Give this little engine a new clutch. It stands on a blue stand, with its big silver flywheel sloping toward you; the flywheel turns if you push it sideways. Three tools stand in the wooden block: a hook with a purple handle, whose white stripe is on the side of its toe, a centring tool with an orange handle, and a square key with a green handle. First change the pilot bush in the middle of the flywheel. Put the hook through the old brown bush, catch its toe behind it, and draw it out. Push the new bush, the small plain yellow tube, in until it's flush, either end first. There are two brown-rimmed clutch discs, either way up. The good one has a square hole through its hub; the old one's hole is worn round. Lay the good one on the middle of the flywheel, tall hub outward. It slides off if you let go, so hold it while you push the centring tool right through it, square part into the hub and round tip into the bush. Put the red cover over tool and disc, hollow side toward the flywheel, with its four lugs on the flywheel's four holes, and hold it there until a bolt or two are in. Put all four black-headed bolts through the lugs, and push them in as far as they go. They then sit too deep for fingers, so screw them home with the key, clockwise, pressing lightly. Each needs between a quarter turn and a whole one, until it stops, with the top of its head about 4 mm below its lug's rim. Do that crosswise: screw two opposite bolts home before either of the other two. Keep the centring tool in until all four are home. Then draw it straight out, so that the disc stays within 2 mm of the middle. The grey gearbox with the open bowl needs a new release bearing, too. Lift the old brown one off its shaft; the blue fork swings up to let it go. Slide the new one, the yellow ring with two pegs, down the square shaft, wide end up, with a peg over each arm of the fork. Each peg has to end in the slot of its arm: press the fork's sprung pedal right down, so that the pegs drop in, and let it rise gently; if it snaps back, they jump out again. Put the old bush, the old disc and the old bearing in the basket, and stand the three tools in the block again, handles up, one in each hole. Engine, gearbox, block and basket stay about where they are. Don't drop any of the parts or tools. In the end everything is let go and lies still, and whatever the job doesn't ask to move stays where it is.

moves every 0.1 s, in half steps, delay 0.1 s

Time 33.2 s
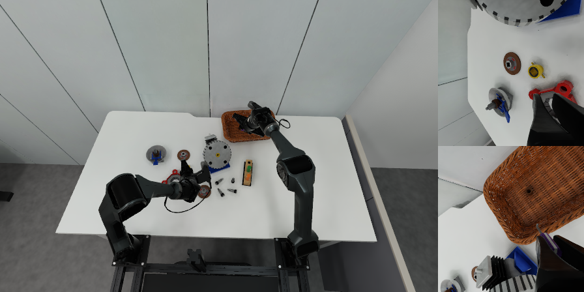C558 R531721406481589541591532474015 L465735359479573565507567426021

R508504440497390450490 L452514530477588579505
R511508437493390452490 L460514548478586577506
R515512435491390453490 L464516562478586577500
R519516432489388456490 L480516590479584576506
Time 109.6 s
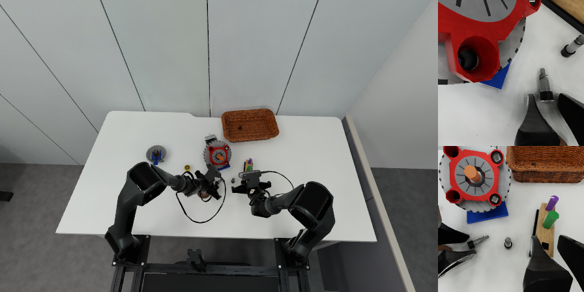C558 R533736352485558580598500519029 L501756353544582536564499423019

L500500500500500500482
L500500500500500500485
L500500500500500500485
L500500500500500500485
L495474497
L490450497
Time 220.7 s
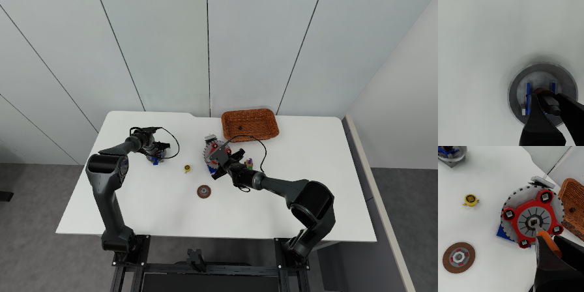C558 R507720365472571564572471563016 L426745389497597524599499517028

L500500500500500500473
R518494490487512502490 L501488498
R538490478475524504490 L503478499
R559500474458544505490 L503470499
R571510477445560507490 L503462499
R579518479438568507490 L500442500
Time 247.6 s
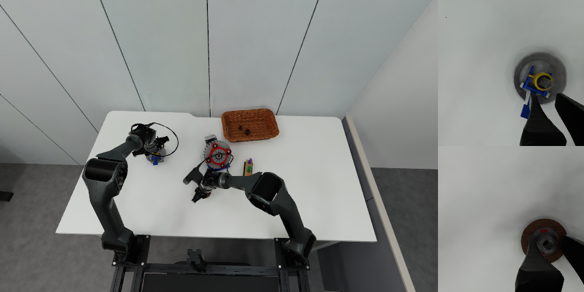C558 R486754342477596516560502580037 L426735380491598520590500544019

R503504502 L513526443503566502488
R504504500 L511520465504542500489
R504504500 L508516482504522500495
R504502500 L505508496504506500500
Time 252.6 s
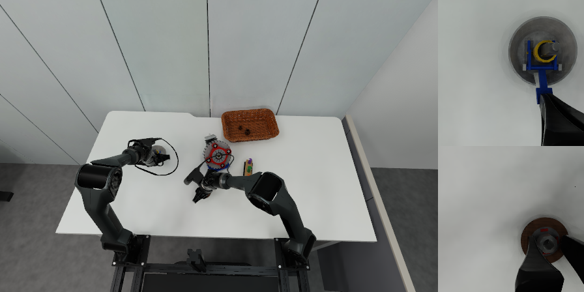C558 R486755342477596516560502580037 L427742372496597524598499517000

L504486498
L504482500
L505482503
L503488502
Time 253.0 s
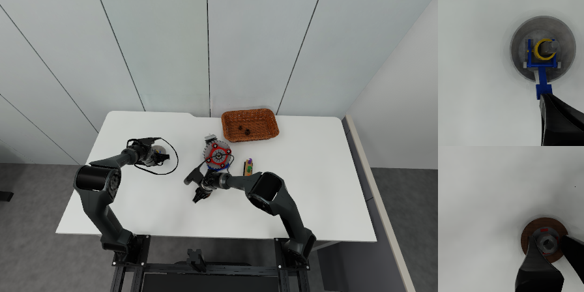C558 R486755342477596516560502580037 L427740372496597524598500518000

L504492500
L504496500
L504496500
L504496500
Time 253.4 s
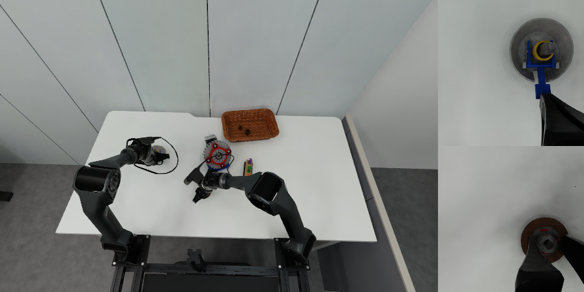C558 R486755342477596516560502580037 L427739372496597524598500518000

L503498502
hold
hold
hold
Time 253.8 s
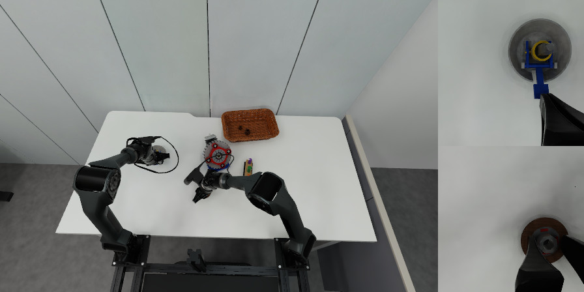C558 R486755342477596516560502580037 L428739372496597523598500517000

hold
R500500500500500500462
R500500500500500500462
R500500500500500500478
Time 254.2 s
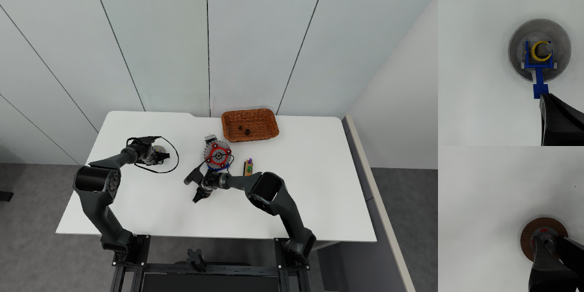C558 R486755342477596516560502580022 L428739372496597523599500517000

R500500500500500500478
R499500502500500500478
hold
R500470500 L501468475503504499517
R502440501 L501438452505508499517
R534416513501508503490 L497416417519520499528
R562408525502516504490 L492416395530530501518
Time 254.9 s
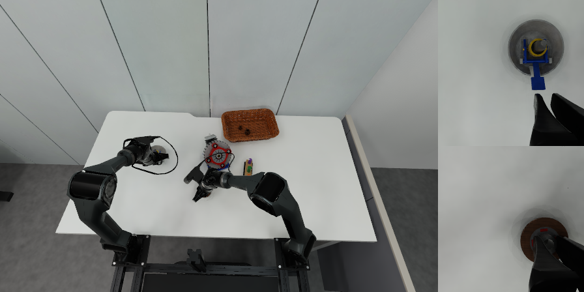C558 R487748342476596517560501580022 L428730366498596528599498513024

R596412538505524503490 L488420382536536502525
R615422542506526501490 L489420385539540504518
R619434554506528501490 L492448426528526503509
R617442566506528501490 L495476465515514502500
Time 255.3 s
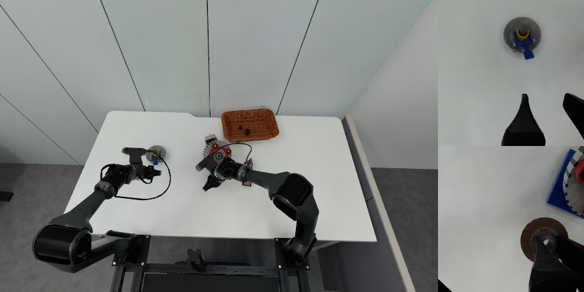C558 R503733350476594524572501570022 L427717348505589546600499491049

R610454581506528501490 L497498489
R603462589507528504490 L496502495
R600472598507530504490 L495504497
R594472609509530505490 L495502497
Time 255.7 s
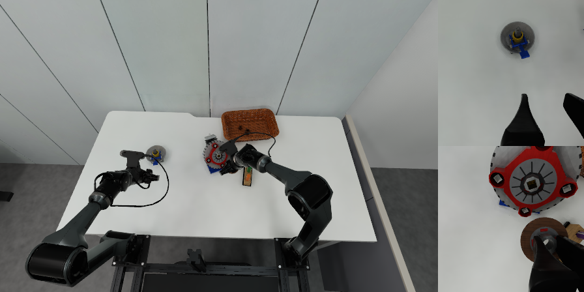C558 R522727365480592532583499556022 L427716347506588547599499489049

R592474616509530505490 L497502498
R592482616508528507490
R586494615506528506490
R581500615506530506490
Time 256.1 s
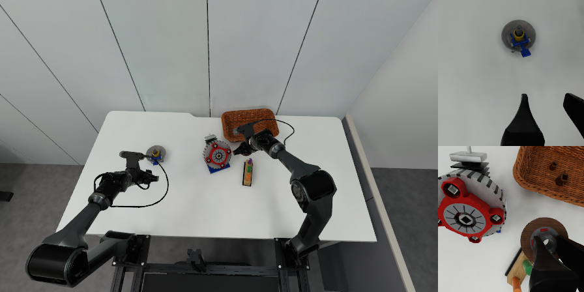C558 R537722385483589542591499541022 L427716347506588547599499489049

R573510621504528505490
R568518626504524505490
R559530632503524506490
R552536633503524506490
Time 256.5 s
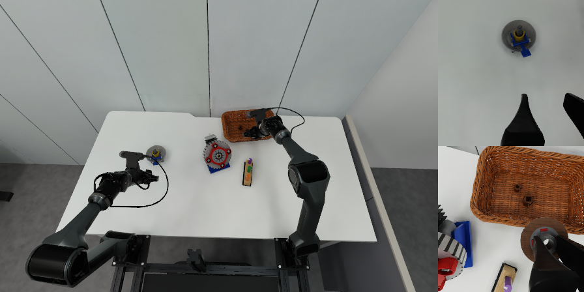C558 R549723407488587549597499526022 L427716347506588547599499489049

R544548623504522505490
R540558614504522505490
R526572578501516503490
R516582549498508503490
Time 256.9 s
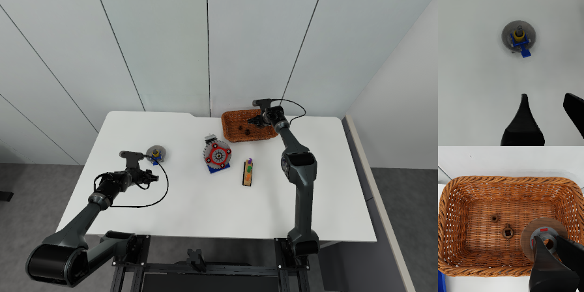C558 R556732427491584553599501514022 L427716347506588547599499489049

R507594523
R502600513
R499574509
R497550505
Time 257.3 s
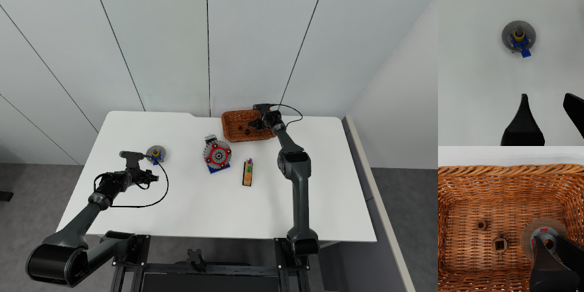C558 R557746429492586551599502514022 L427716347506588547599499489049

R498530503
R500520504
R501518503
R501516503
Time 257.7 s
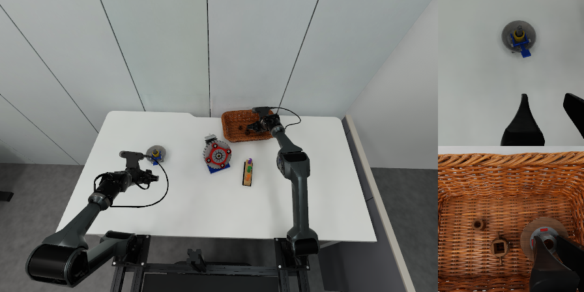C558 R557749430491585552599502514022 L427716347506588547599499489049

R502514501
R500512500
R501510503
R501510503
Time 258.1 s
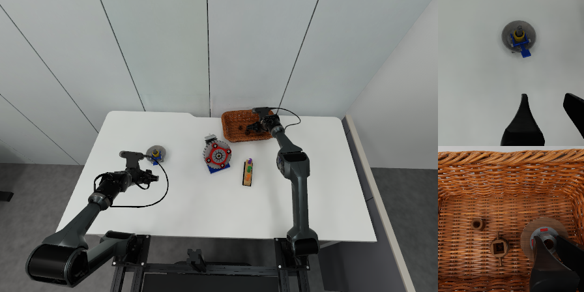C558 R557750429491585552599502513022 L427716347506588547599499489049

R502508501
hold
hold
hold
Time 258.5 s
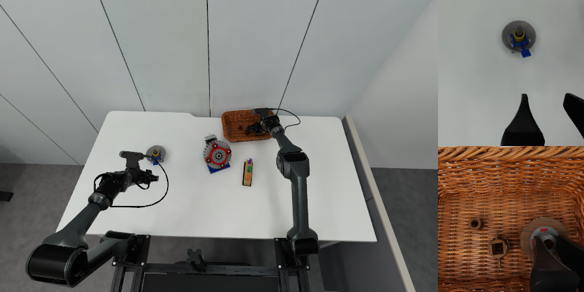C558 R557751429491585551599502513022 L427716347506588547599499489049

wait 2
R499498502500500500515
R499500502500500500515
R500500500500500500512
R499502497
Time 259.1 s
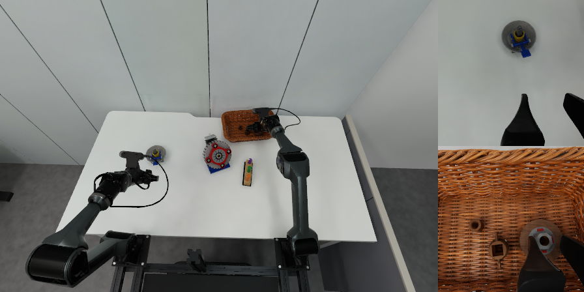C558 R557750430491585552599502513036 L427716347506588547599499489049

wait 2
R497472494
R495440488
R496402484
R497372482
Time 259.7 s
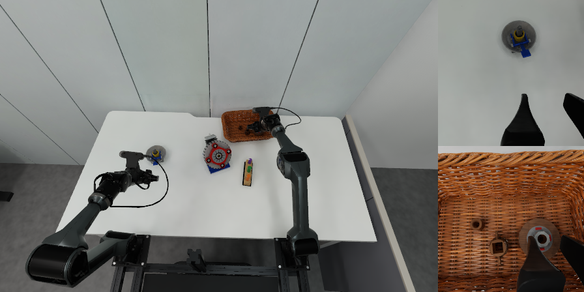C558 R558745429492586551599502512036 L427716347506588547599499489049

R502382457
R504398430
R510436392500500500500
R515464367
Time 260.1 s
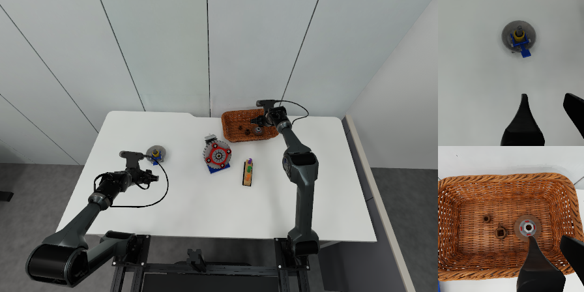C558 R559728419493586551599502512036 L427716347506588547599499489049

R517478357502502501506
R520478356503502499506
R519474358504502500505
R519474358
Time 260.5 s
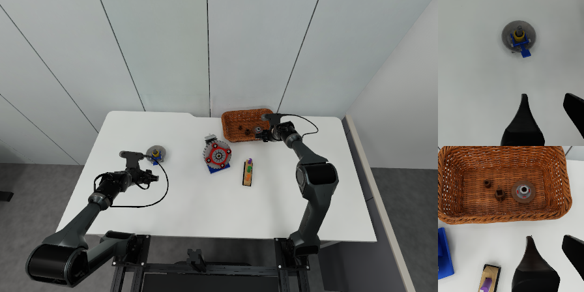C558 R563725393494586550599501511042 L427716347506588547599499489049

R520474356504502500500
R520476356
R521478354502504501505
R521480354502504501505
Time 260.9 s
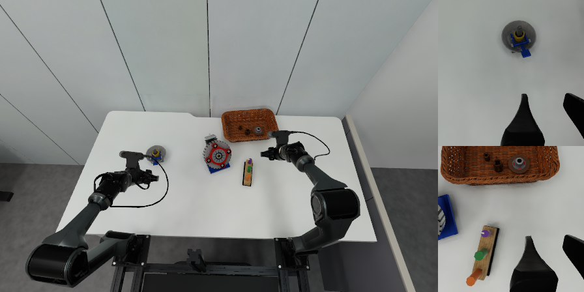C558 R566721368494586551600501510045 L427716347506588547599499489049

R522482353
R524484349
R516492398
R506500446
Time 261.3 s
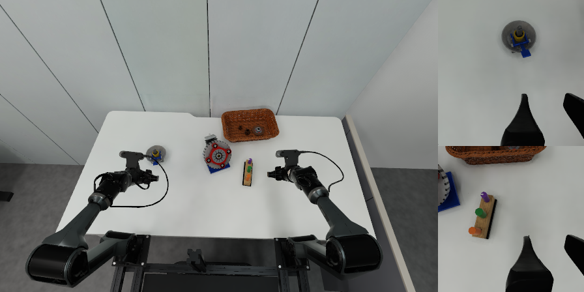C558 R570717346495585553600501508047 L427716347506588547599499489049

R499502481
R499502490
R500502493
R500502493
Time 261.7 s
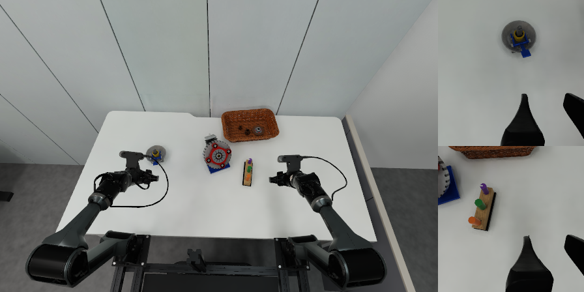C558 R570717345495585553600501508047 L427716347506588547599499489049

R500502493
R499502495
hold
hold
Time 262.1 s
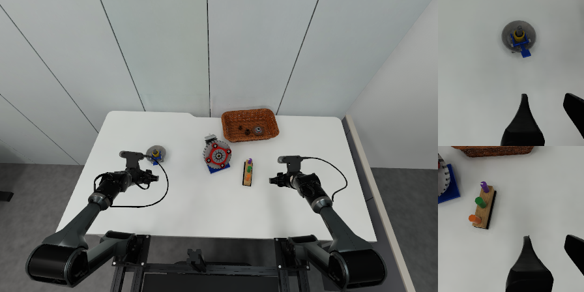C558 R570718344495585552600501508047 L427716347506588547599499489049

hold
hold
hold
hold
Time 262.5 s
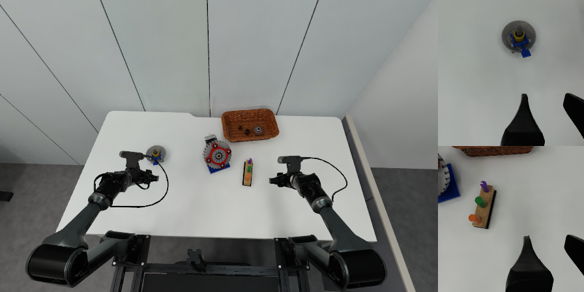C558 R570718344495585552600501508047 L427716347506588547599499489049

hold
hold
hold
hold
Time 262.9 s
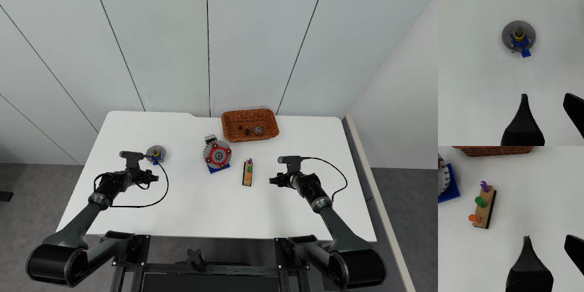C558 R570718344495585552600501508047 L427716347506588547599499489049

hold
hold
hold
hold
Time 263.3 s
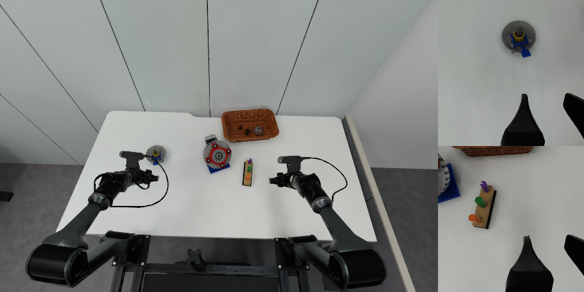C558 R570718344495585552600501508047 L427716347506588547599499489049

done
